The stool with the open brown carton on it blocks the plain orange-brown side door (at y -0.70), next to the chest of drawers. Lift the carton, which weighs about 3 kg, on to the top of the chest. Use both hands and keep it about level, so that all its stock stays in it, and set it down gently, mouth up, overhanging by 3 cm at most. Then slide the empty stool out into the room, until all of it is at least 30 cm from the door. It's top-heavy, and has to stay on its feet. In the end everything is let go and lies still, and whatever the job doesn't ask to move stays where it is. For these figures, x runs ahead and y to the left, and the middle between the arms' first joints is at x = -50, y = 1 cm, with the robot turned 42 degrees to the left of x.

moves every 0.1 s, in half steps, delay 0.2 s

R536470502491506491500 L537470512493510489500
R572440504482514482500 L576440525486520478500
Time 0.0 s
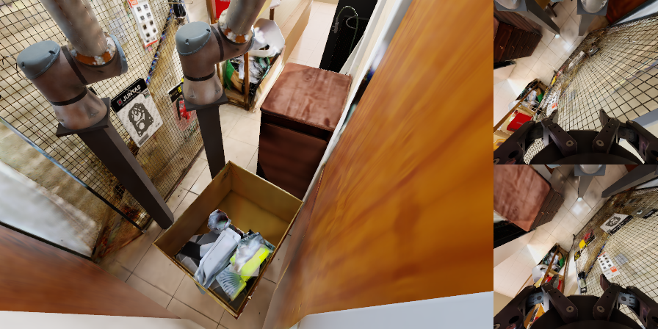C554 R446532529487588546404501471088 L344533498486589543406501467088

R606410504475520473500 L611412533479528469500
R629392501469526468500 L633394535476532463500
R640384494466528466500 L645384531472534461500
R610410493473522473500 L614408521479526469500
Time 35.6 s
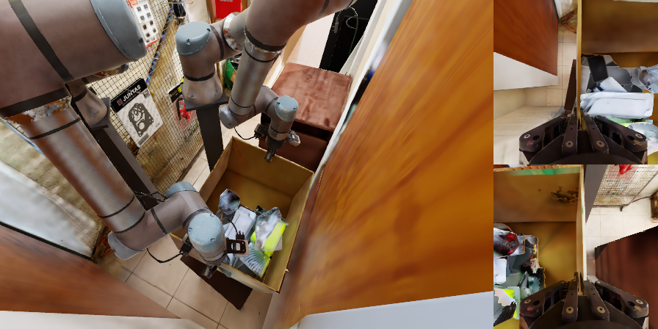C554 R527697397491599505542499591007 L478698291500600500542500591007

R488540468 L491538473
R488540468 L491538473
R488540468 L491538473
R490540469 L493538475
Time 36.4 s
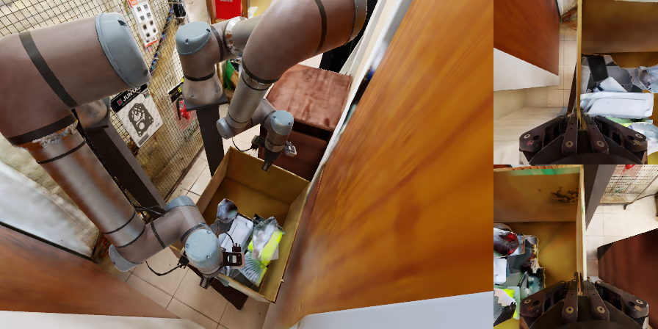C554 R524707392491599505542499591007 L475708286500600500542500591007

R486536496 L490534501
R482532500 L485530504
R475528503 L479526508
R471526505 L475526511
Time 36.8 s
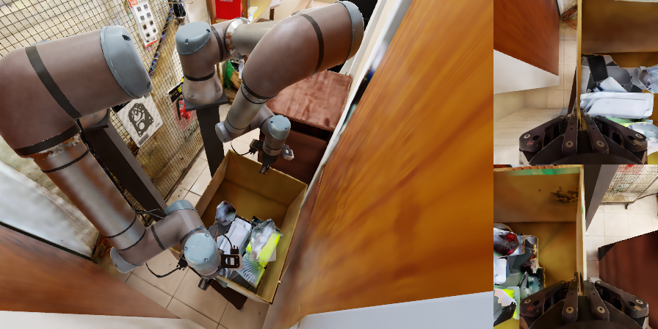C554 R522712392491599505542499591007 L473713286500600500542500591007

R473522505 L474520513
R471522507 L474522513
R471522509 L474522515
R473518507 L476520513
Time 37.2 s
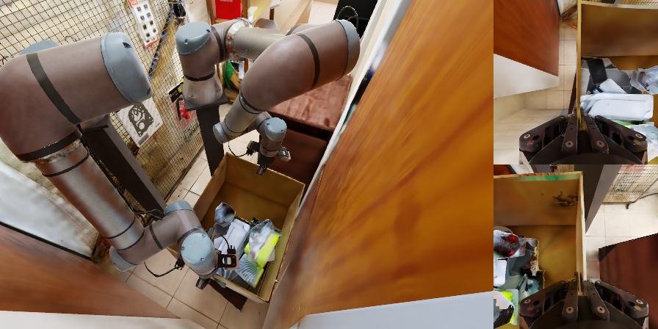C554 R519715393491599505542499591007 L470715287500600500542500591007

R473518507 L476520513
R475518505 L476520513
R479514504 L483516510
R484512502 L485512508
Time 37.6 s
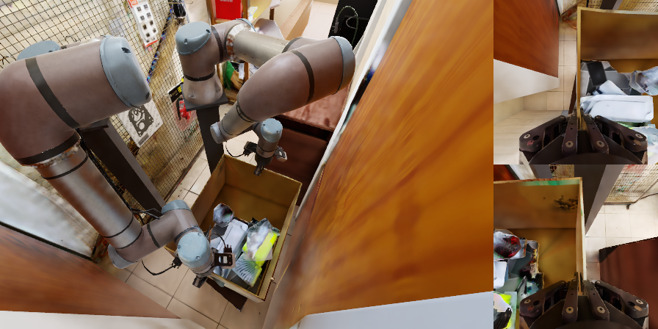C554 R516718394491599505542499591007 L467718288500600500542500591007

R486510500 L489510507
R490506499500500502516 L493506505500498500516
R494504497500500502516 L496504504500500500516
R496502496500500502516 L498504504500500500516
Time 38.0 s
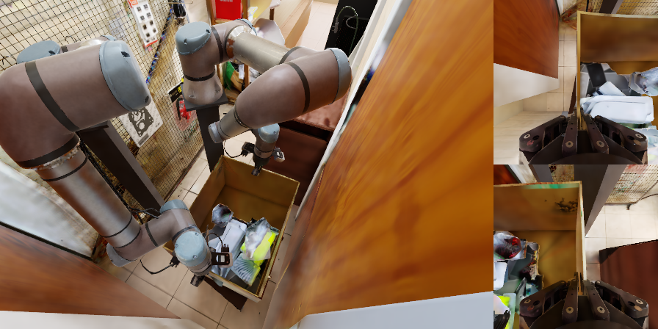C554 R514720395491599505542499591007 L466719289500600500542500591007

R496500496498500500516 L498502504500500500516
R498500498500500500511 L498502502500500500508
hold
hold
